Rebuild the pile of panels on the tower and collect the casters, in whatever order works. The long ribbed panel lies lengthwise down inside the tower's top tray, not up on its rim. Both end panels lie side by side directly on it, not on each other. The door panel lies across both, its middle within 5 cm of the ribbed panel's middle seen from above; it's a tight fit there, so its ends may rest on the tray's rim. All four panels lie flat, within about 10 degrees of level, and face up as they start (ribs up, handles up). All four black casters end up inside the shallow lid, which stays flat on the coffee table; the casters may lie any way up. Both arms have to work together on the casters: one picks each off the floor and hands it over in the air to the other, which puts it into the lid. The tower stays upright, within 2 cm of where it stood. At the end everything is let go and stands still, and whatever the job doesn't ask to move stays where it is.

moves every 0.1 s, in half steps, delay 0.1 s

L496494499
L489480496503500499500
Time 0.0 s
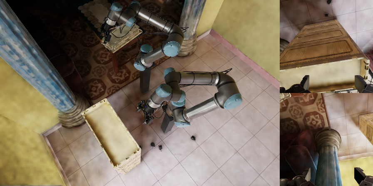C562 R424782522453587483538503408088 L499785353456588479540498408087

L476458490503498497500
L459432483506496495500
L443410476508496494500
L425390466511494493500
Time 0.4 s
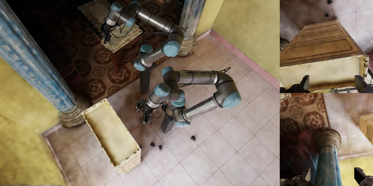C562 R424782522453587483538503408088 L495778351458589481541500409087

L409378455511494491500
L396372444513492492500
L387372433515492492500
L380380423515490492500
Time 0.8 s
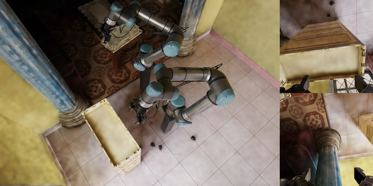C562 R424782522453587483538503408088 L485765346461591484544502410087

L378390414517490493500
L380406408517490493500
L386422403517490493500
L396438404517490493500
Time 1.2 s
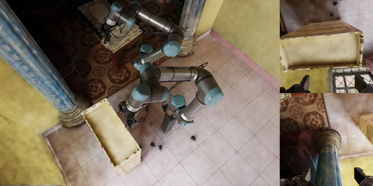C562 R424782522453587483538503408088 L470752336465593488548507412087

L409454409514492494500
L424468415514492496500
L441480429511494497500
L458488447509496499500
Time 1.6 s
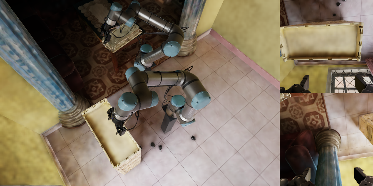C562 R424782522453587483538503408088 L459746325468594493552512415087

L473494464
L485498481
L493498489
L495500494
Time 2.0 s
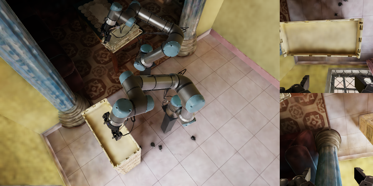C562 R424782522453587483538503408088 L456746321468595495552513416087

hold
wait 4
R495502509500502500500
R482512532500510500500
R463524572497520501500
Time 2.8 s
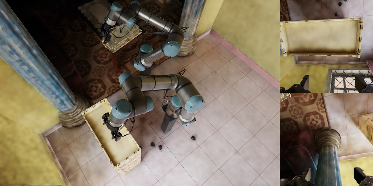C562 R424782522453587483538503407088 L456746321468595495552513416087

R441544622496534501500
R428562677496548501500
R426580730493560502500
R443566694495550503500
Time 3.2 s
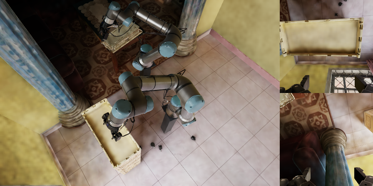C562 R416788541450586491520501402088 L456746321468595495552513416087

R457578730495556503500
R478590764493564502500
R489574717495552503500
R514590756494562505500
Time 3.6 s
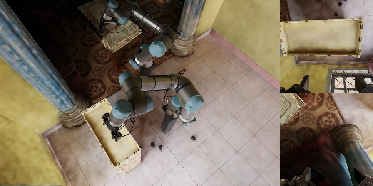C562 R411798569448586501496499400088 L456746321468595495552513416087

R518568690495548503500
R545584730494558505500
R579600762494568505500
R573582716494556505500
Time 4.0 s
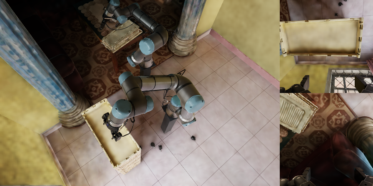C562 R414806593448585510476497403088 L456746321468595495552513416087

R606596738494564505500
R585570671497548503500
R617582690496556505500
R646590697496560505500
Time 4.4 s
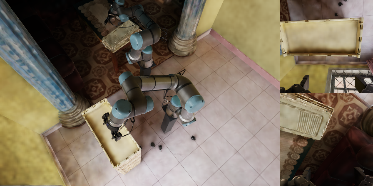C562 R427818622451584522451494413088 L456746321468595495552513416087

R625574656496550505500
R646580657498552506500
R654578643498552506500
R660576632498552506500
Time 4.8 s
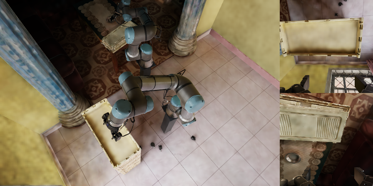C562 R442826639454584531435492424088 L456746321468595495552513416087

R648568611498546506500
R617552583499536504500
R580536552499524502500
R547522529499514502500
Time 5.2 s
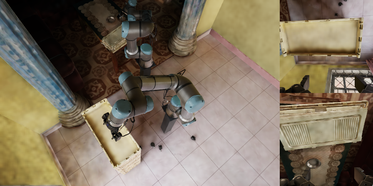C562 R458833652459583538423491437088 L456746321468595495552513416087

R525512514500508500500
R512506508
R505504504
hold
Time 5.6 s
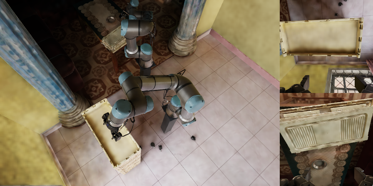C562 R461835654460583539421491439088 L456746321468595495552513416087

hold
hold
hold
R500500500500500500460
R500500500500500500460
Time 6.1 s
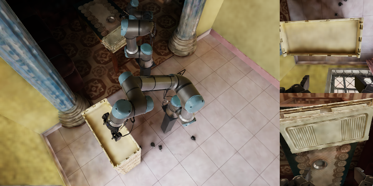C562 R461835654460583539421491440088 L456746321468595495552513416087

R500500500500500500460
hold
R500500500500500500460
R500500500500500500463
